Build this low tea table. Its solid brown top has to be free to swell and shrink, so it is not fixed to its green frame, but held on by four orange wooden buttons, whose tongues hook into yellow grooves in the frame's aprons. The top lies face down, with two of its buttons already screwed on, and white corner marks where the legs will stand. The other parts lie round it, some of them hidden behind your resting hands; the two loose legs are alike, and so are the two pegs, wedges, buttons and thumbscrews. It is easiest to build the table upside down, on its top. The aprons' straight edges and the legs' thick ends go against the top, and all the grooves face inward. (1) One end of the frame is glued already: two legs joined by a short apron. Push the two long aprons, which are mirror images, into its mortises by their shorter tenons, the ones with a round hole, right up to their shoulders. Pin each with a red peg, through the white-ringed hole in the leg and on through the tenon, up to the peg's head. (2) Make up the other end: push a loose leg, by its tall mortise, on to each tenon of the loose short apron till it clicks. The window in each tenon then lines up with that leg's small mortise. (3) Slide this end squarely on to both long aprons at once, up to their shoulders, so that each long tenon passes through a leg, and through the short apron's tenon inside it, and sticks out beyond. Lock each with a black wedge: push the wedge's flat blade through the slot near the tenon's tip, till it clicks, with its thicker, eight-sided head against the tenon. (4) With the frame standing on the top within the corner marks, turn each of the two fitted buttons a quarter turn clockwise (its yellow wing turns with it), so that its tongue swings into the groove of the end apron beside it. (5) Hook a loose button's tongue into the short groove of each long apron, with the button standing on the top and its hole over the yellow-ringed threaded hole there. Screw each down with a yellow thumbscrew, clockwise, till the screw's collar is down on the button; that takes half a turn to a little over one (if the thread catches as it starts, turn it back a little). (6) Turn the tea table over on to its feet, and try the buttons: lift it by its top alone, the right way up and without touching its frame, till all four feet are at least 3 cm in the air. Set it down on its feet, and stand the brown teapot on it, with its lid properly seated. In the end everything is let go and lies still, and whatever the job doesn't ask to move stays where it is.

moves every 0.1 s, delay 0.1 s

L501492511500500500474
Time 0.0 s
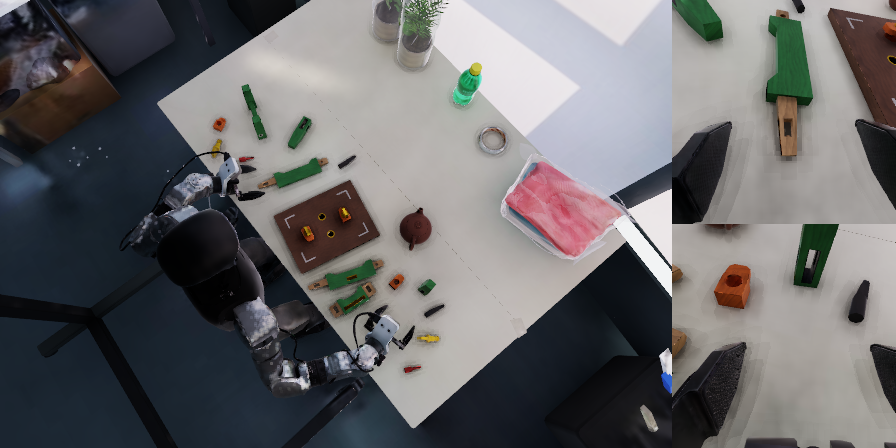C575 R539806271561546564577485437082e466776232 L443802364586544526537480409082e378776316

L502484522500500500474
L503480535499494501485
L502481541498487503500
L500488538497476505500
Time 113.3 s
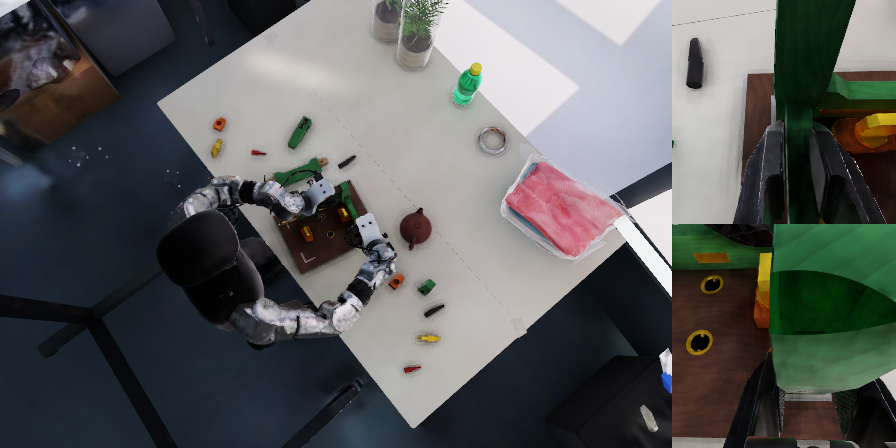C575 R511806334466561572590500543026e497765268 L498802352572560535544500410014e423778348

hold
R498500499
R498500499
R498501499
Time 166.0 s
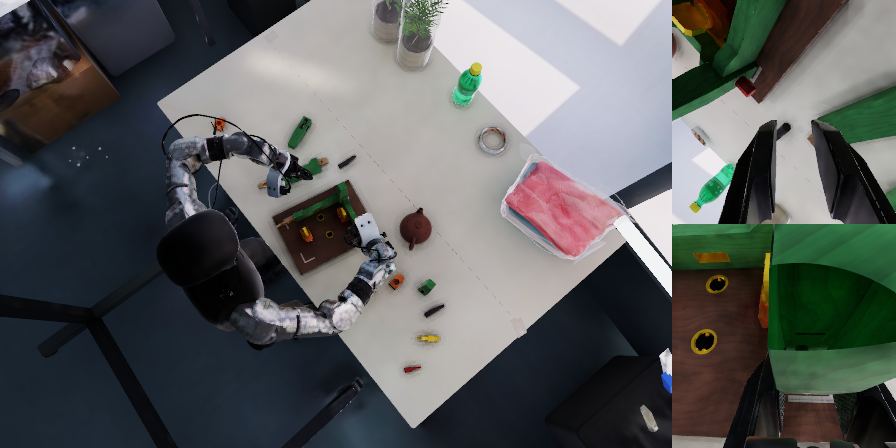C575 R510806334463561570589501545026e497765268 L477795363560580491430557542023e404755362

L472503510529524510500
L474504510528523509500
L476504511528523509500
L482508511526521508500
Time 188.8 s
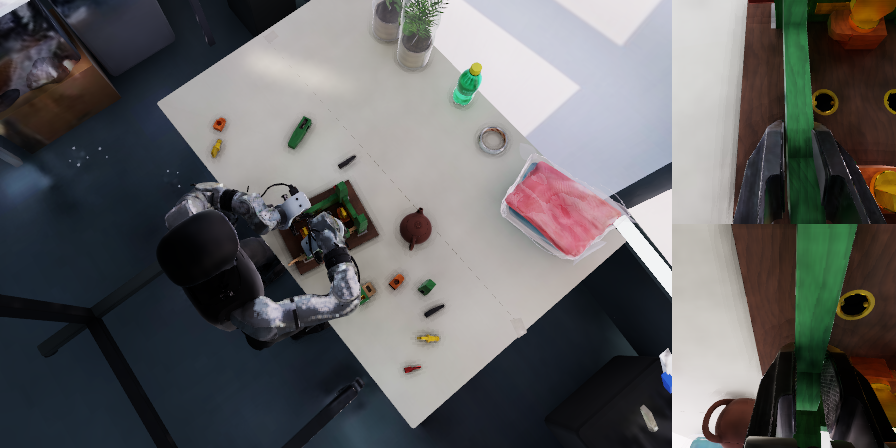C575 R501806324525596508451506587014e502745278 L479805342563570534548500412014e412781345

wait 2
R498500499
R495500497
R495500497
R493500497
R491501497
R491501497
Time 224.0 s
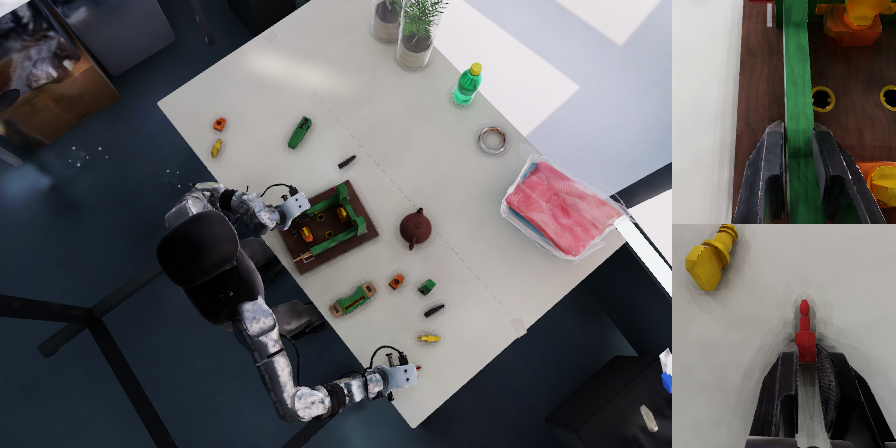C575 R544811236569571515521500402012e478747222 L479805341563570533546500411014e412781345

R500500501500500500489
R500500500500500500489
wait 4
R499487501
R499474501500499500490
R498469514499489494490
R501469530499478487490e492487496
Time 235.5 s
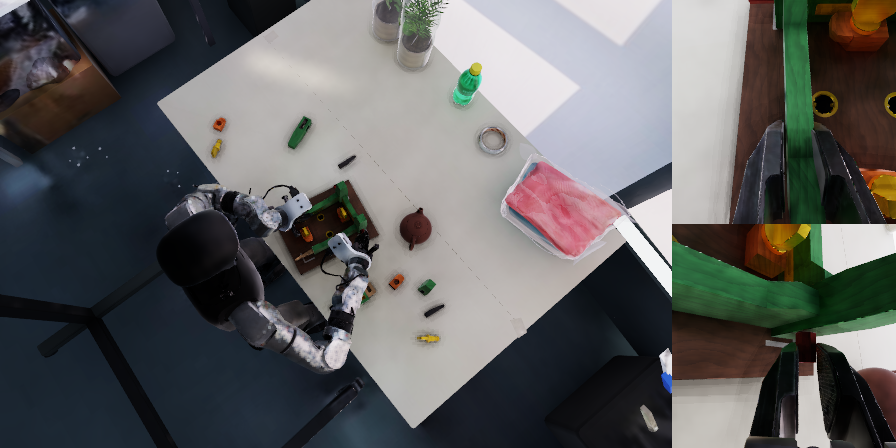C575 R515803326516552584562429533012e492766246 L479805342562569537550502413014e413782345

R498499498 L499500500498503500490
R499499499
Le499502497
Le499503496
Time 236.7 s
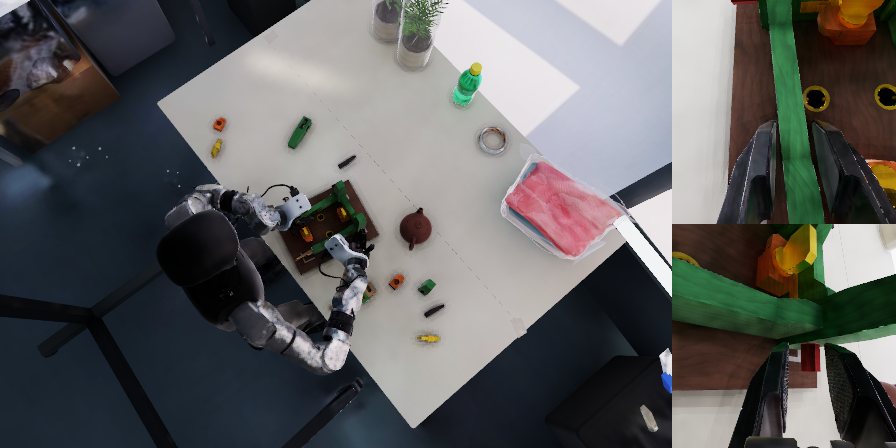C575 R512802327511550586562429534023e492766245 L479805340564570532545499411024e412782344

R507503496498503499500 L499500503
R502495486 L491489498
R498488476 L482479493
R491484467504510506500 L474463493
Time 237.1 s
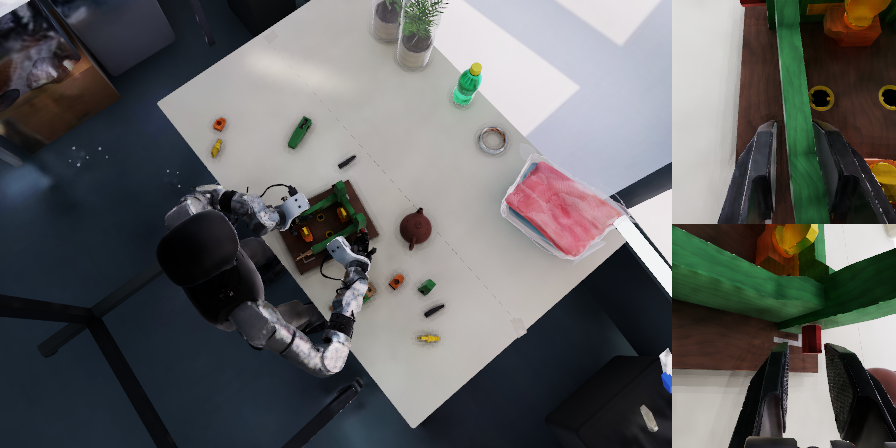C575 R514802323514552584562429534023e491765243 L478803341563570534547501412023e412780346

R486484466510519512500 L470454498
R482489464513526516500 L473458519501494498500
R482490464514528515500 L471475534499485498500
R480494463514529515500 L479492546499477494500
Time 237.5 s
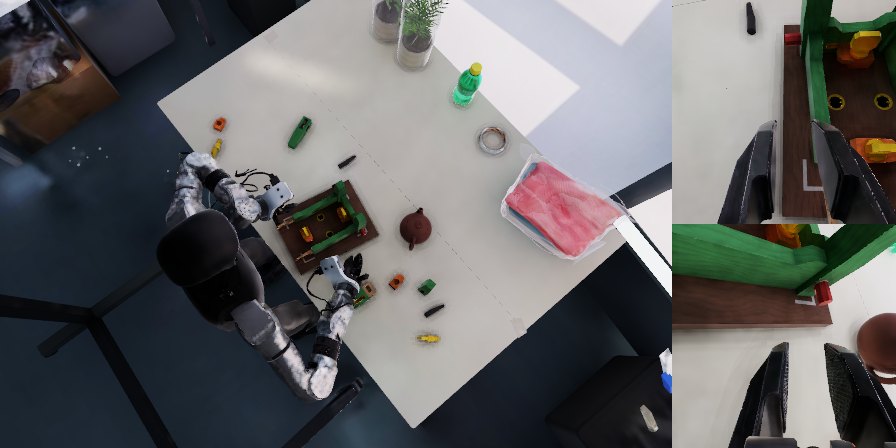C575 R509800308527549583578438511023e483760230 L468788346563566541551505414023e408765359

R479496462514530516500 L488492563506472489500e471483499
R478497461514530516500 L493500570510470487500e480495495
R477497461515530516500 L493505574512469487500
R477498461515529516500e452489484 L495514570510475490500
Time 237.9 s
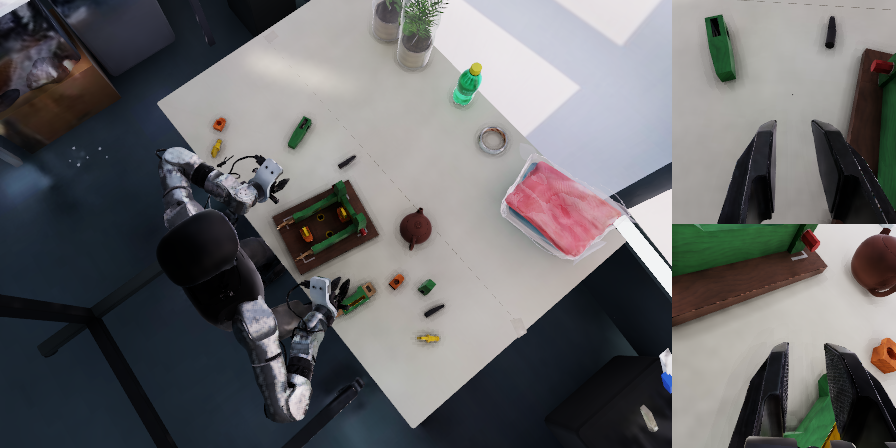C575 R501801292548545575585456472023e469755220 L462789365552560561576502435023e398761359

R476499460515529516500e451488488 L497519568509481492500
R478500462514529515500 L501524561506489496500
R480502464513528515500 L505527554505495498500
R486507471512526516500 L509524544503498499500
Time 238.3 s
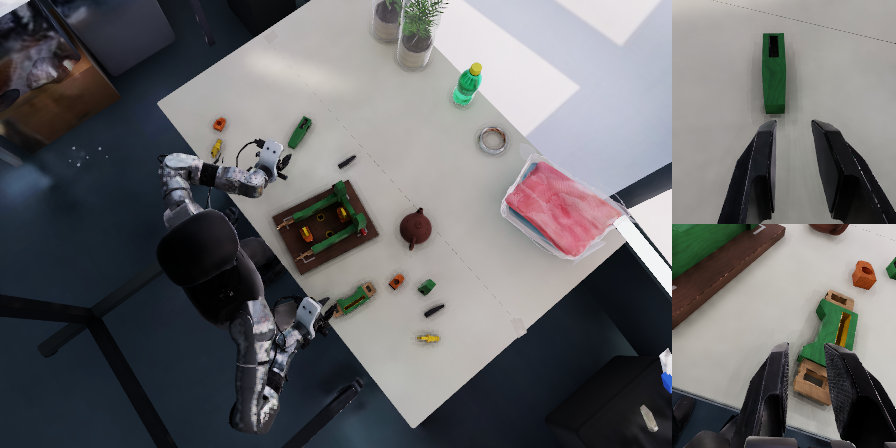C575 R494801278566544561574478436023e454751216 L463798386543551574587499451023e398765357

R489510477511524516500 L510522538503498500500
R500514492508518513500 L505511526502498500500
R507518501505512510500 L499503516502498501500
R504516504501506508500 L498497508
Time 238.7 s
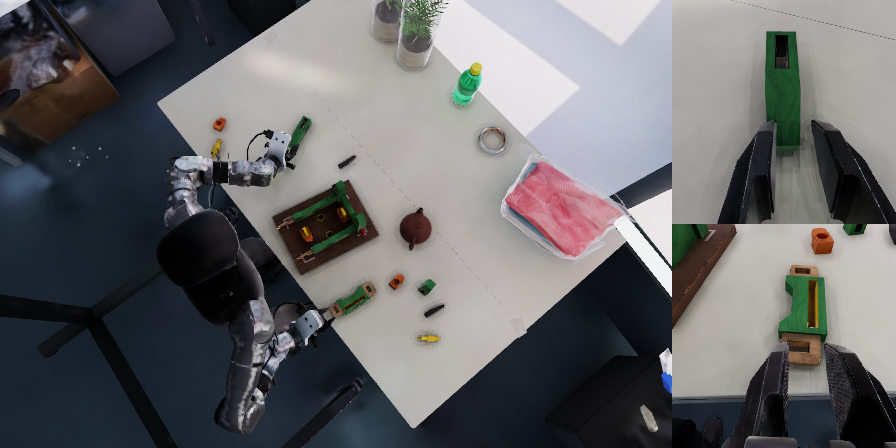C575 R495803273575545549556496417023e447752216 L467805395543551575587499451023e403768357

R495514498499503507500 L498496506
R490509497499501505500 L498496506
R491505499500500504500 L498496506
R491505499500500504500 L499497505
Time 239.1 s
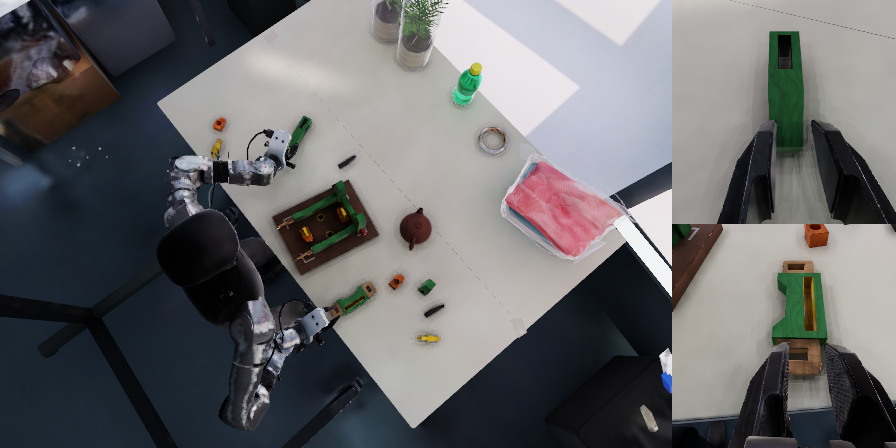C575 R497805273575548546553498415023e448755217 L466805396542551575587500451023e403768357

R491504499500500503500 L499497504
R493503500 L499497503
R496501500
hold
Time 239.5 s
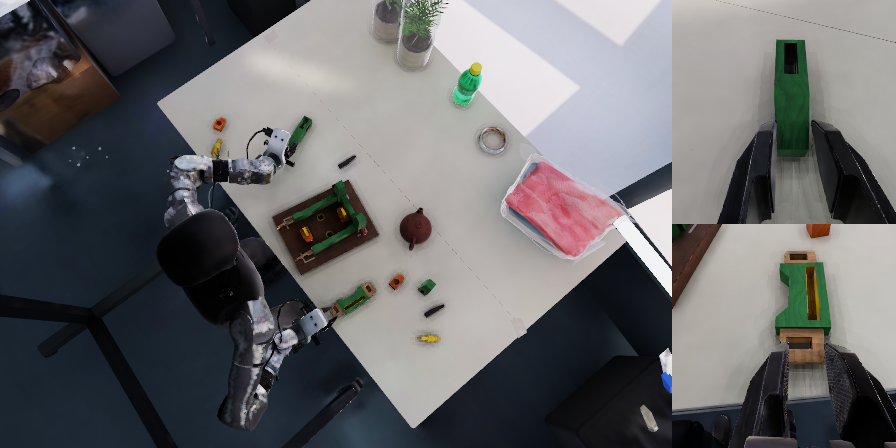C575 R495806273574550546553500415023e448755217 L466805397541550576588500452023e403768357

hold
hold
hold
R494497496500500500540 L501499500497495495533
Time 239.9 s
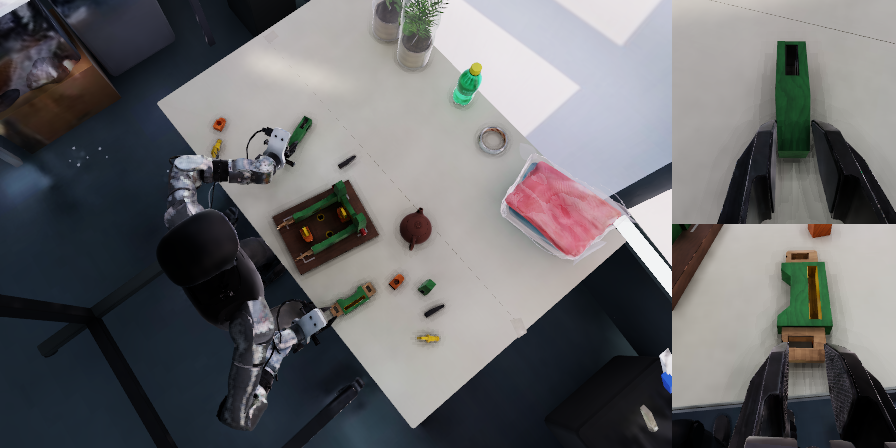C575 R495806273574549546553500415023e447755217 L466805397541550576588500452023e403768357

R488493493500500501540 L501498500494490489533
R497497498500500500536 L500496499490484483520
R509501508501499499517 L498494500488480480500
R511504507500500499507 L499491500487477476500
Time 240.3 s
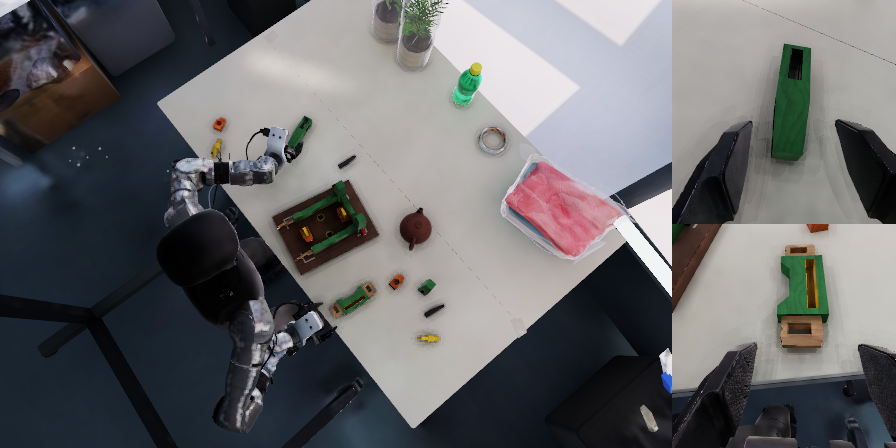C575 R493805272574549546553500415070e446753217 L466804397538550578592485464055e404770355

R503506500 L499490500486475475500
R500504498 L498490500485475474500
R500502499 L498490500485475475500
L498491499485475475500
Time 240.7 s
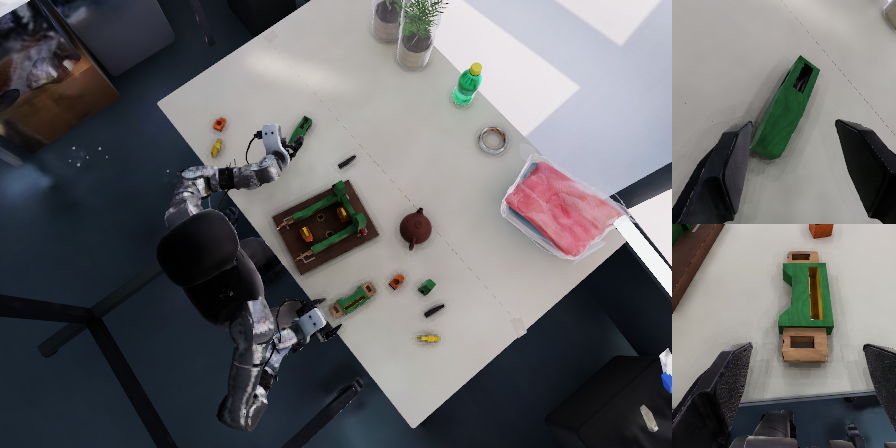C575 R495806273574549546553499415073e448755217 L466800397530553579589455497055e407775352

L498492499486475475500
L499492499486475474500
L499492498486476475500
L498492499486475475500
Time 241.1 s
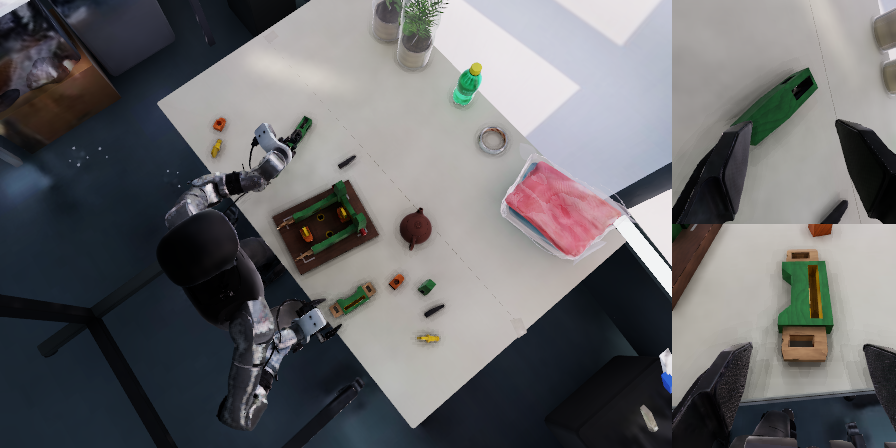C575 R495806273574550546553500415073e448755217 L466797397523559577567433532055e413779348

L497493499487475476500e524509486
L498495499487475476500e525507486
L497496499487476476500
L498496500487476476500
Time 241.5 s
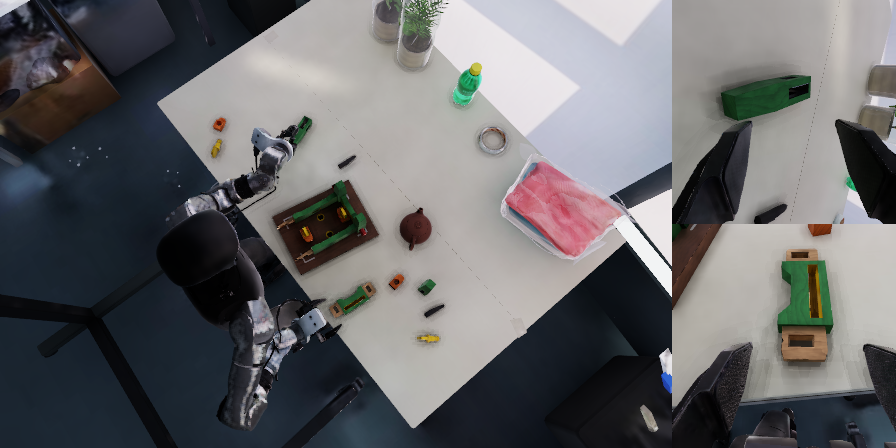C575 R495806273574550546553500415073e448755217 L466794396519566572530426560055e421782344

L499498498486476476500
L500499497486476477500
L500501497486476477500
L501502497487476476500
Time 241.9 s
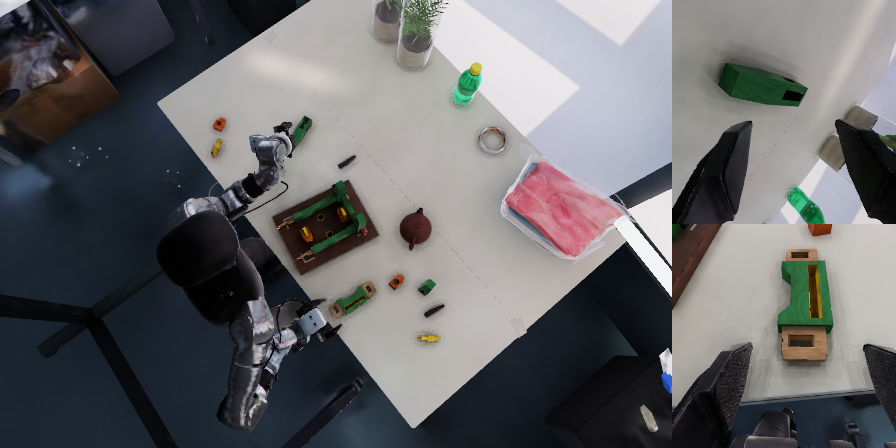C575 R495806273574550546553500415073e448755217 L465793397519573566487435575055e429781342

L502503497487476476500
L503504497486477476500
L504506496486478476500e524491489
L505508497486478476500e525491487
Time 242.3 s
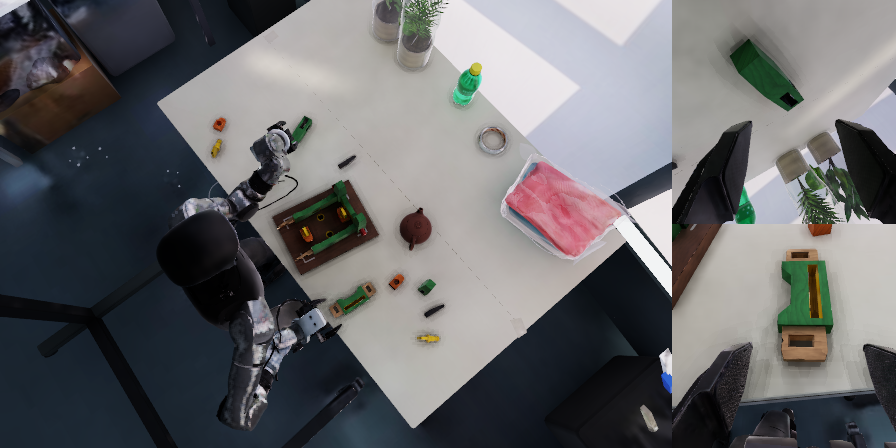C575 R495806273574550546553500415073e448755217 L464794397522577560446458573055e436778340

L506509499487478477500
L505509503488480479500
L509511501489483480500
L513514504492489485500e518487493
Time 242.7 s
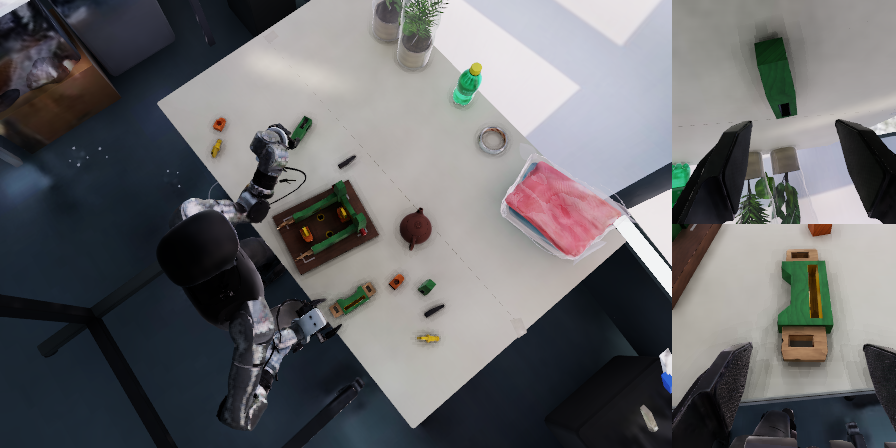C575 R495806273574550546553500415073e448755217 L463797398527580554419488558055e443775338

L516516507495494490500e516486495
L513511507499499496500
L510504503
L511496500503504499500
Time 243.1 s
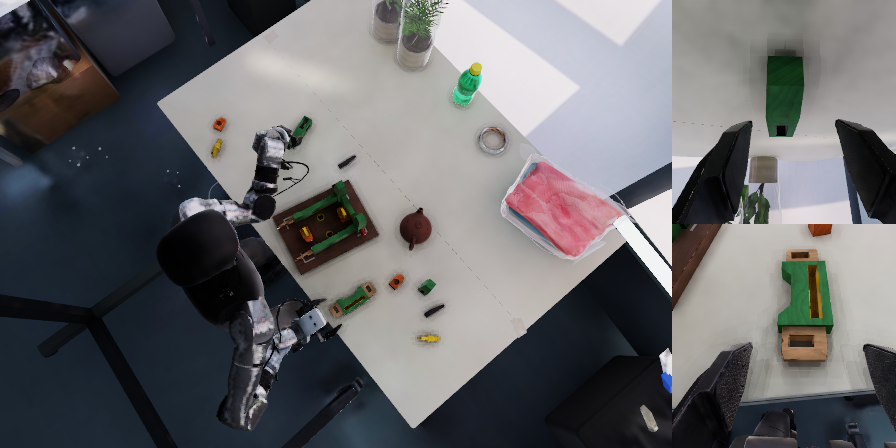C575 R495806273574550546553500415073e448755217 L464804400529581551412502547055e447771337

L512492499503505500500
L513492499503505500500
L511492499503504500500
L509493500503503500500
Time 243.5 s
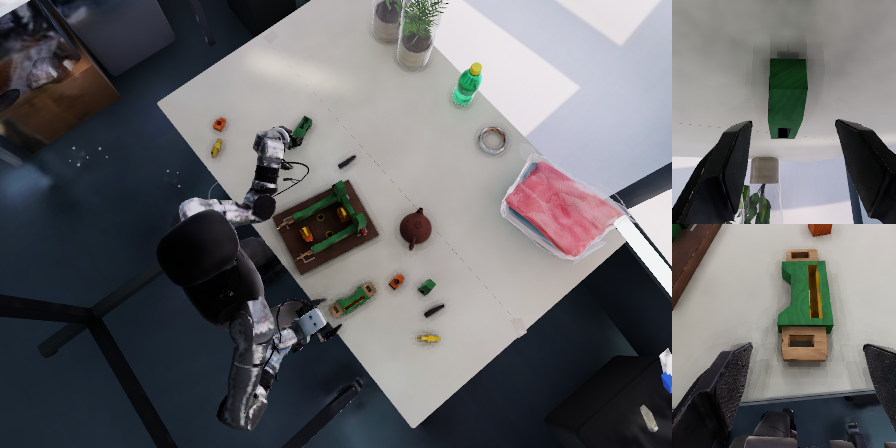C575 R495806273574550546553500415073e448755217 L465804400530581551413502548055e447771337

L507495500
L504497500
L502498500
hold
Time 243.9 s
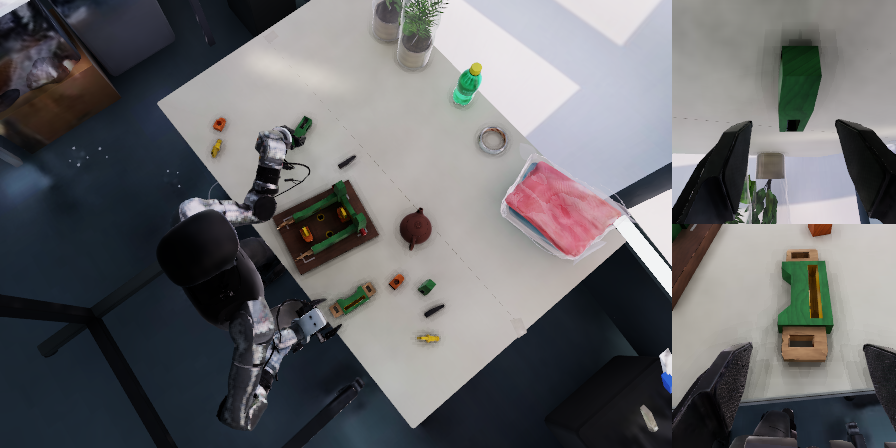C575 R495806273574550546553500415073e448755217 L467802400531580551414501550055e448771336

hold
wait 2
R505504502 L500507503
R509507504 L500512506
R508508503 L501514505
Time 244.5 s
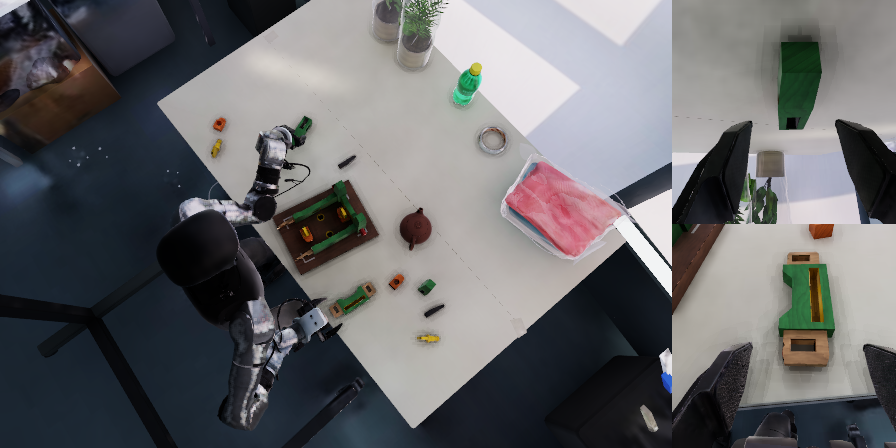C575 R496806274574549546553500415073e448756217 L468803400531579552414500551055e448771336

R506509501 L501512506
R506508502 L501511506e506492502
R507507502 L501510506e507490502
R506507502 L499510505
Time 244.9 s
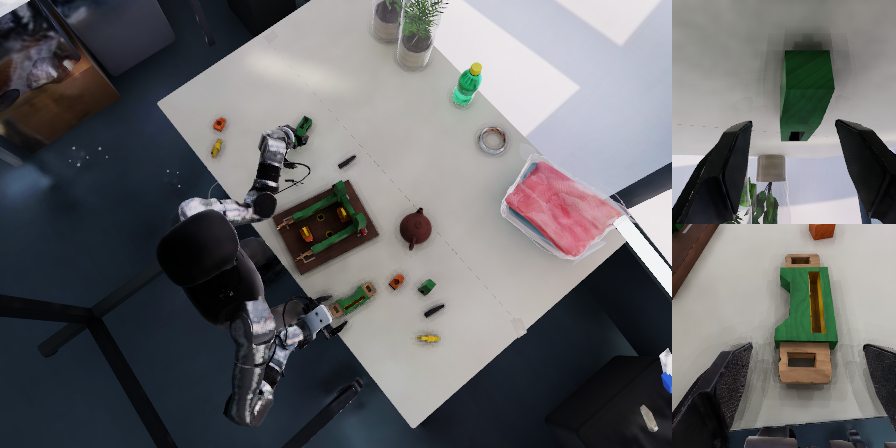C575 R499808275574549546553500415073e450759218 L469806403532579552414502551055e448770337

R505506502 L497512503
R505506502 L499509504
R505507502 L501507505
R503506500 L502505504e505491503
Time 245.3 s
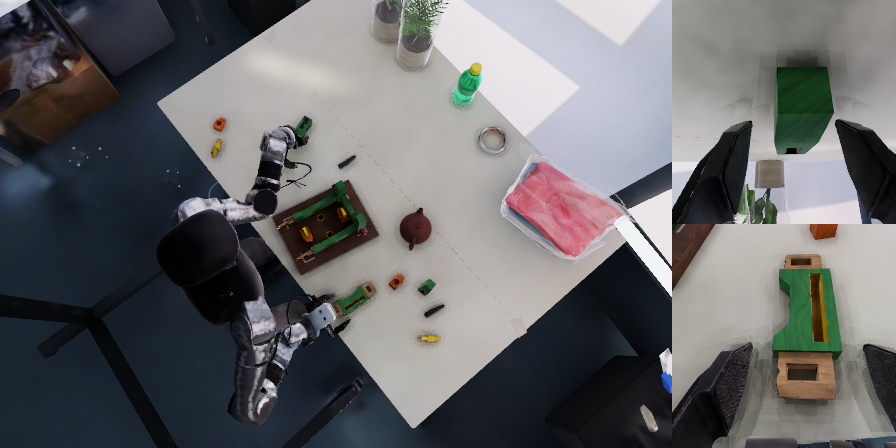C575 R501810277574549546553500415073e452761219 L469809404531580552414500550055e449768337

R501504499 L502502502e505492501
R499502499 L498503500
R499502499 L497505498
L498503499
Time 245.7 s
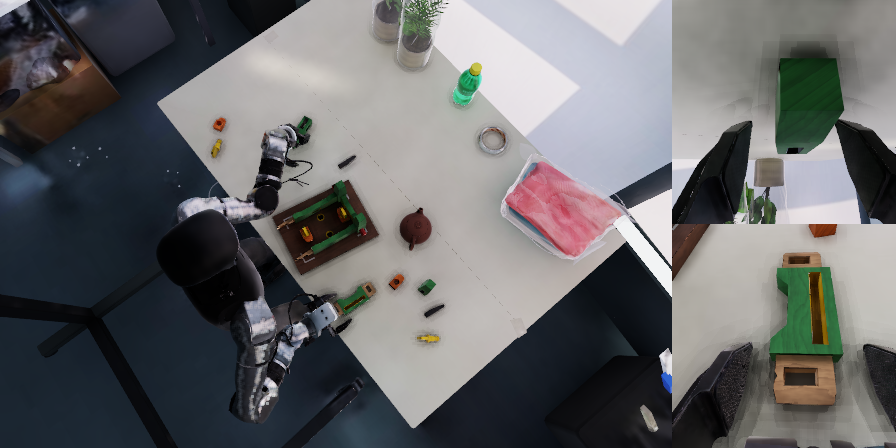C575 R502811277574550546553499415073e452762220 L470809405532579552413501550055e450766338

L498503499
L499502499
hold
hold
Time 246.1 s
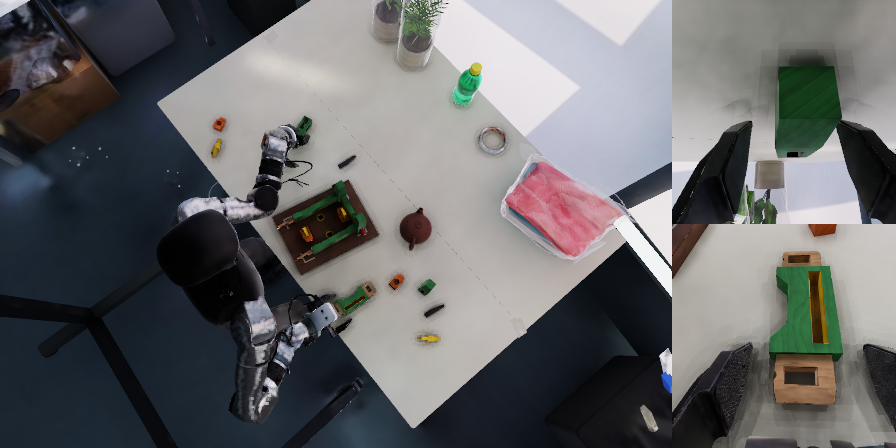C575 R502811277574550546553500415073e452762220 L470810405531580552414501550055e450767338

R500501500500500500460 L500500500500500500460
R500501500500500500460 L500500500500500500460
R500501500500500500460 L500500500500500500460
R499501500500500500460 L499500500500500500475
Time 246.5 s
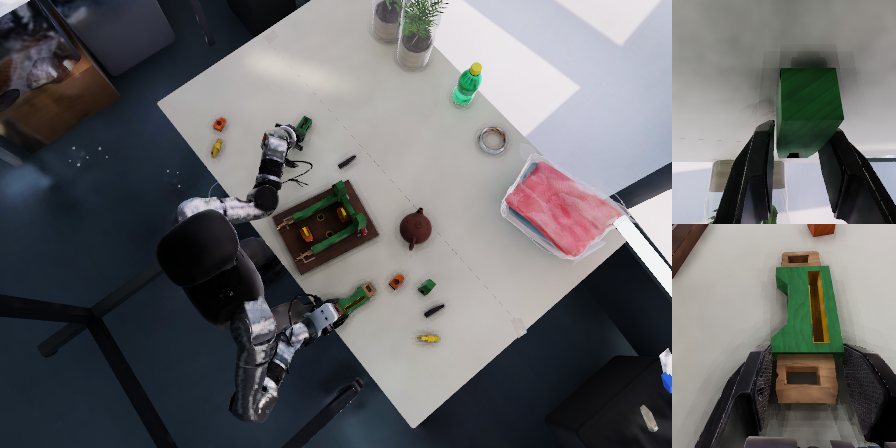C575 R502811277574549546552500415044e452762220 L470810404531580552414501551026e450767338

R499501500500500500460 L499500500500500500475
R499501500500500500460 L500500500500500500475
hold
hold
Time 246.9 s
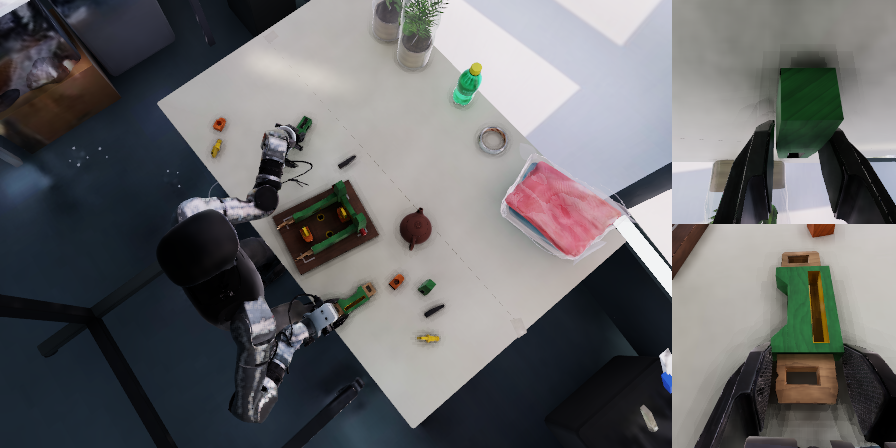C575 R502811277574549546552500415044e452762219 L470810404531580552414501551026e450766338

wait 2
R500486500500499500490 L499486500
R500472500 L499472500500500501490
R504460513503487499490 L497452501505498507490
R510453527508476497490 L498441501509496512490
R512456539510467496490 L492434501513494519490
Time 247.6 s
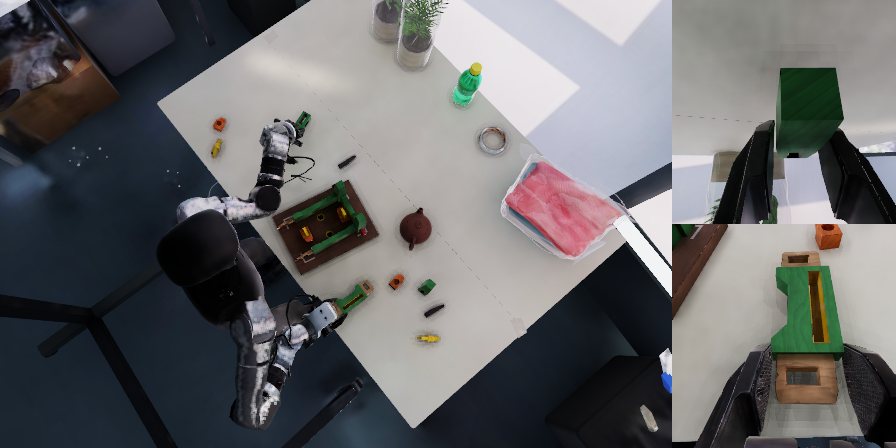C575 R501804278568551552561499421044e456756217 L469800404528580554413497550026e453763338

R514459546511466496490 L489432501515492522490
R516461551511465496490 L485432500517491526490
R516465549509465496490 L484432499519490529490
R515468547508465497490 L483435498521489531490
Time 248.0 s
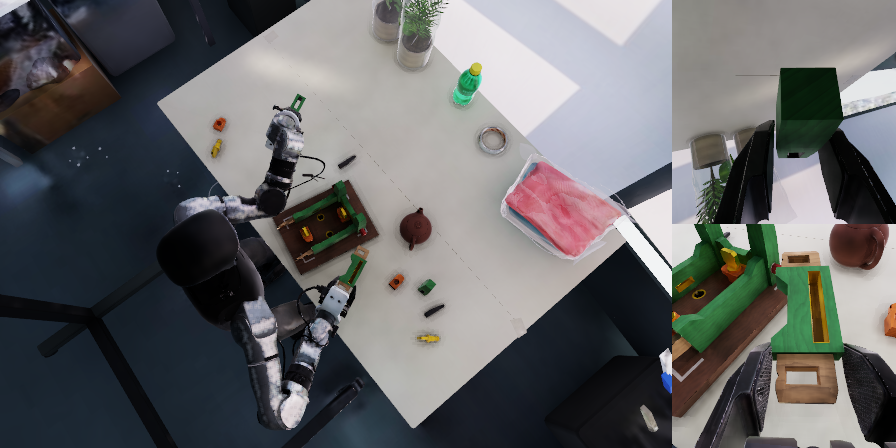C575 R504791294539542582590503456044e471749219 L466777405503573568414467539026e457754335

R515470546508465498490 L484437497522489532490
R512475541506467499490 L485443496522489532490e506481490
R511478537505469499490 L486446495522489532490e505484491
R509483529504473499490 L489453494522489532490
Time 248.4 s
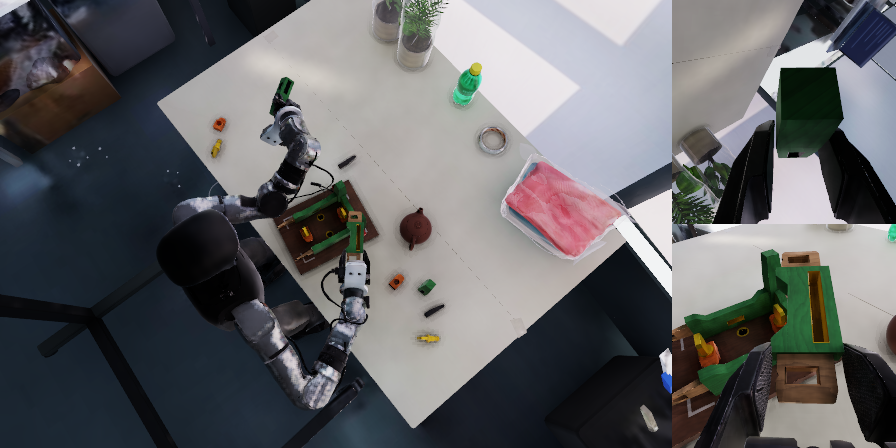C575 R508780312500532595600502500044e486754229 L461756404470548582430430515026e460748333

R511485523503476498490 L488456494522488532490
R509488515503480497490 L493459492522489530490
R509488510503483497490 L495460491523489529490
R507489504503490497490 L497464490523490529490
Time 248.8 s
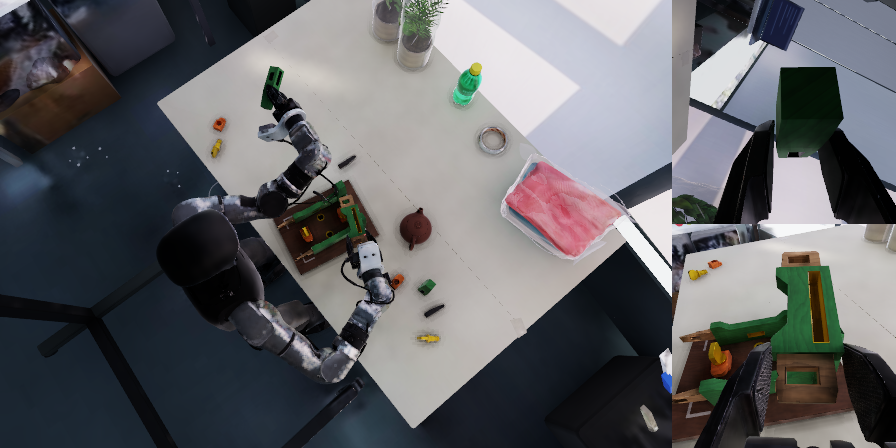C575 R509777320470529591595503530044e494758241 L456742402446509584462408486026e460746333

R507489502503497497490 L498468490522490530490
R505488502504500496490 L499471488523489530490
R505486503505500496490 L501472488523489529490
R505486503505500496490 L503478487522490529490
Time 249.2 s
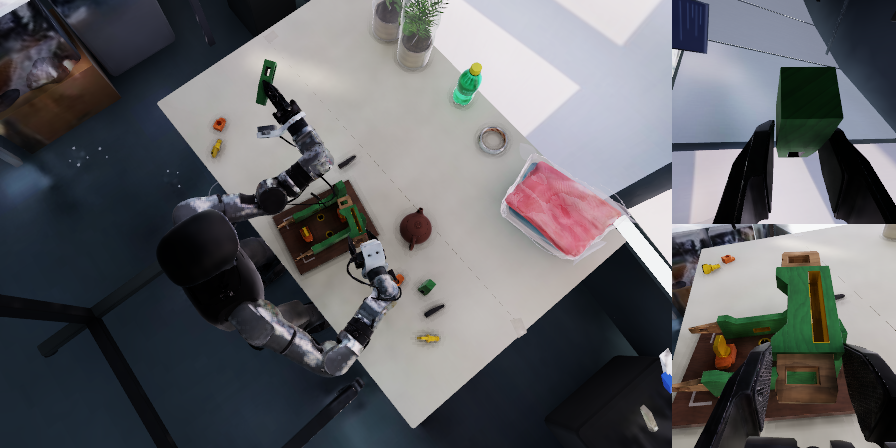C575 R510778320464529589593504536044e496759244 L455731398440465572501410457026e459748336

R505486503504501497490 L504481487522490529490
R505487503504501497490 L506482485523491529490
R503490502503501498490 L508482484524491528490
R501493502 L510486483524491529490
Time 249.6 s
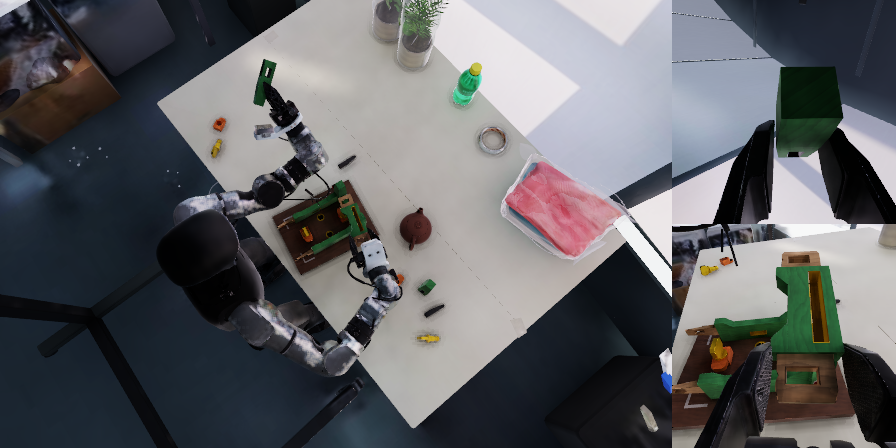C575 R511776320465528590593501536044e496759245 L455724394452428550538431438026e456752340

R500496501 L510488483523491528490
L512493482522492528490
L514492480525492529490
L515494478526492529490
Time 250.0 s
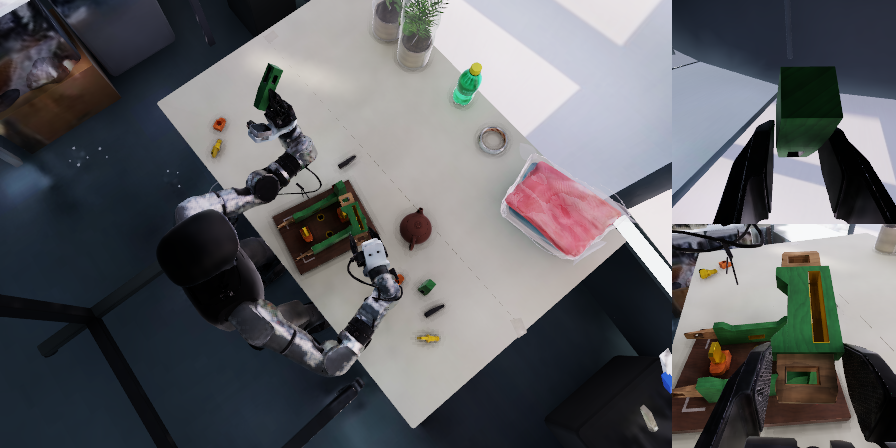C575 R511775321466527590593500536044e496759245 L458722389478405524563468430026e451757345

L516495477526492529490
L519498476526493528490
L520501476526492528490
L521506476526493528490
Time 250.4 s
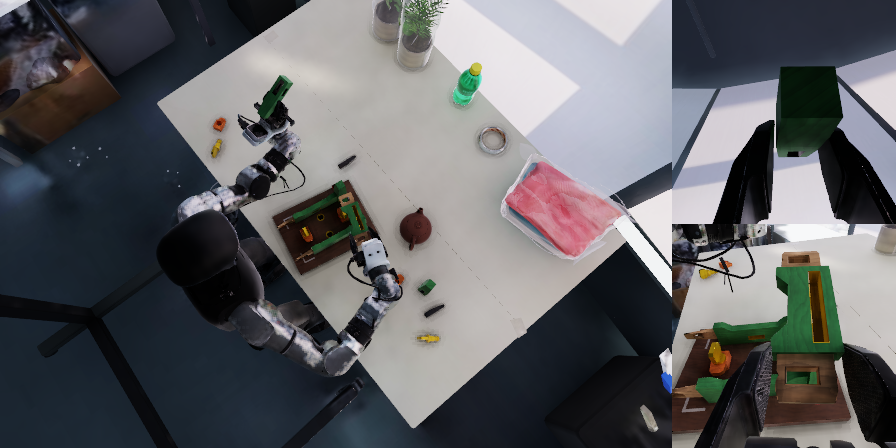C575 R511775321466527590593499536044e496758245 L463722382514401494573514433026e444763349

L521509476526493528490
L522513475526494527490
L522515474526494527490
L523520474525493528490
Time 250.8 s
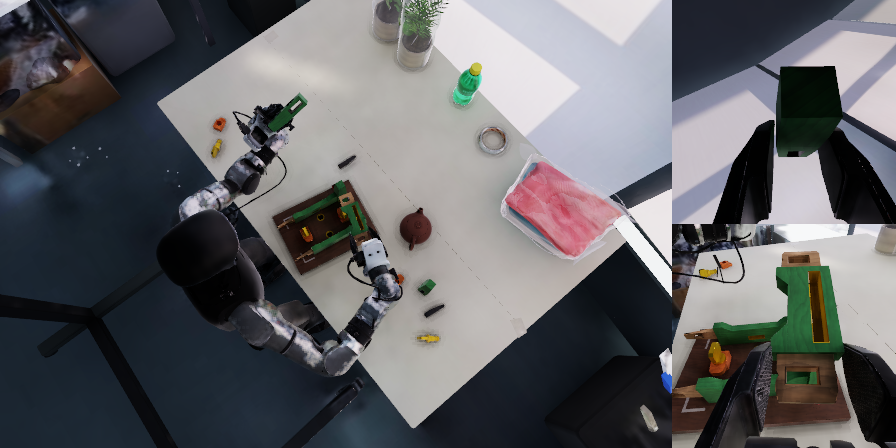C575 R511775321466527590593499536044e496758245 L471726373549419468564558450026e437766353

L524523474526493528490
L525526474526493528490
L523528476525493526490
L523535475525493526490
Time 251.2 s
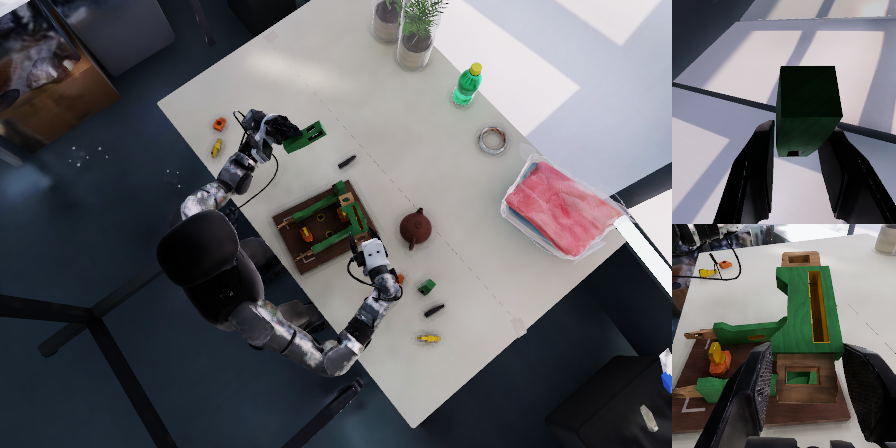C575 R511775321466527590593499536044e496758245 L480736362574456450539590478026e431769354

L524540475524493525490
L522543476523493523490
L520545478521494521490e495512491
L515541483517495517490e493511493
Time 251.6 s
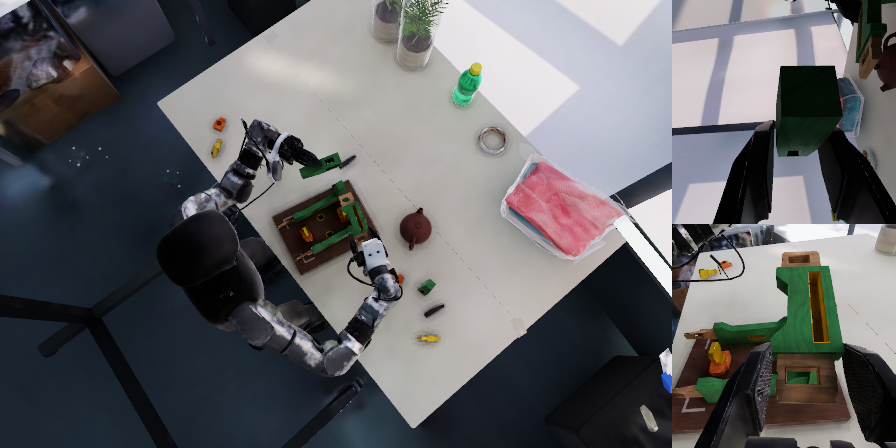C575 R511775321466527590593499536044e496758245 L489752351584497447508599508026e431774350

L512539485514496514490
L510524484508497507490
L509515484504497503490
L505505492
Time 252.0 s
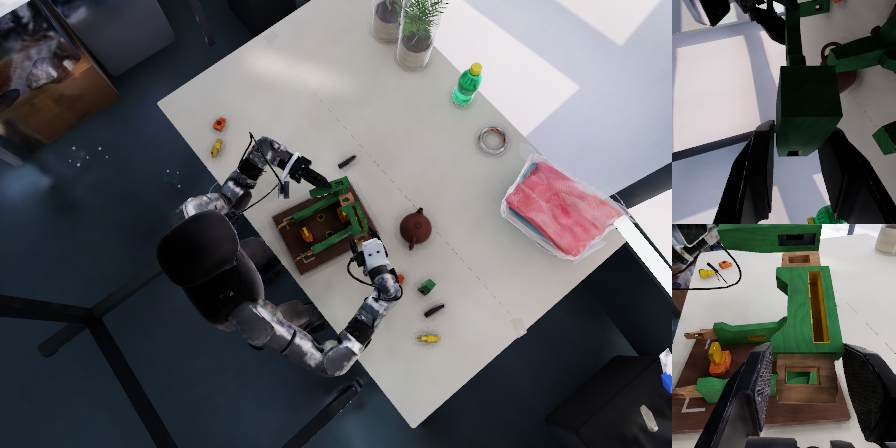C575 R511775321466527590593499536044e496758245 L494766343584520449491597524026e430778346

L502499500
L500496504
L499495504499498497490e497500503
L499495504498499497490e497500503
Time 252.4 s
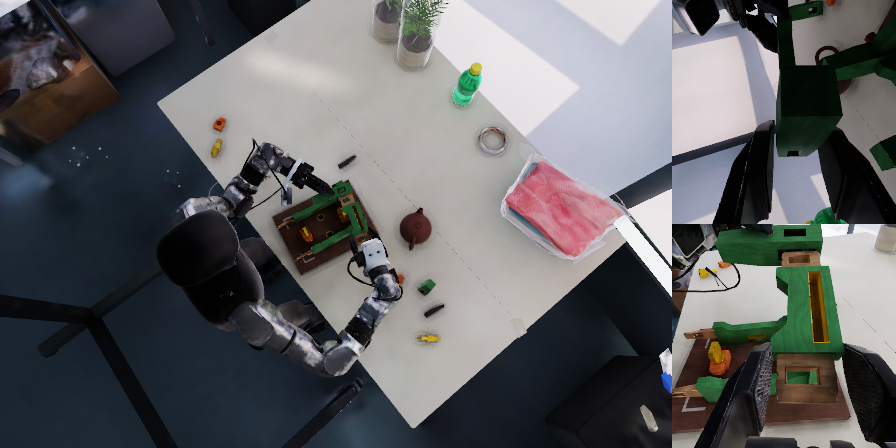C575 R511775321466527590594500535044e496758244 L495767341584523451490596526026e431779343

L499495504498499498490
L500496504
L500495503
L500496502
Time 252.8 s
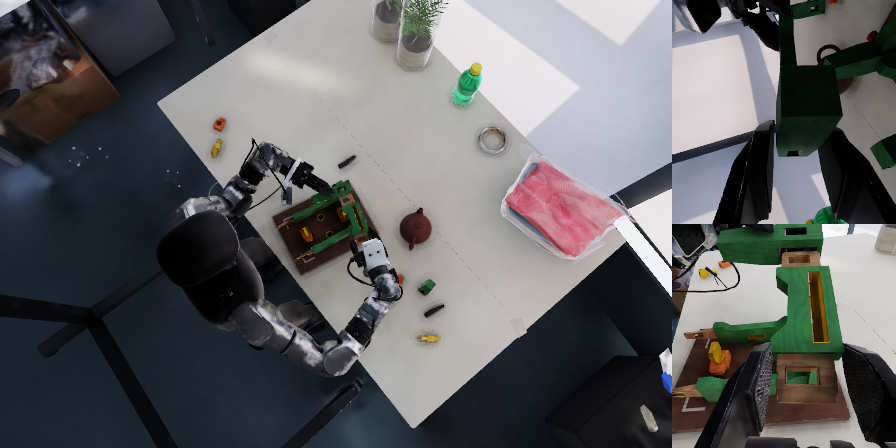C575 R511775321466527590593499536044e496758244 L495767342584521451490596525026e430779344

L500498501
hold
hold
hold
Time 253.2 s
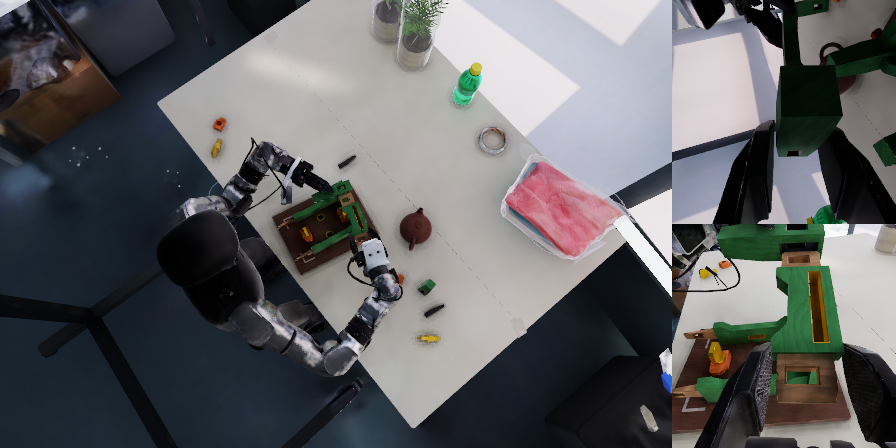C575 R511775321466527590593499536044e496758244 L495766342585520451491597524026e430779344

hold
L500501499
L501502499499500499490
L502503498
L503505498499500499490
L503505496
